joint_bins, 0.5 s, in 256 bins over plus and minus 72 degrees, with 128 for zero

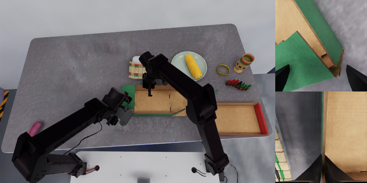R joints 32 132 114 -62 -11 125, 395 -16 57, 1 26 -97, -100 3 0, 2. L joints -39 86 54 -33 -1 91, 269 96 77, 31 -26 -92, -71 57 -40, 77. Camera 0 -14 878, 41 4 -91, -2 -100 -5

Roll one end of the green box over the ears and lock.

128 127 127 128 128 128 0 141 132 132 126 146 175 199
